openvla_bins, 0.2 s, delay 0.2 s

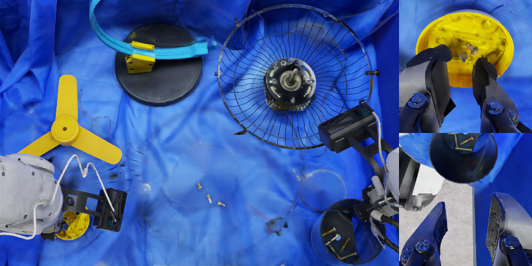R 249 99 770, 0 27 96, 89 -44 12, 35. L -246 151 991, 0 27 96, -14 95 -27, 16. Camera 1022, 0 -27 -96

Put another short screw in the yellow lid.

128 128 128 128 128 128 74 136 123 110 127 132 148 34
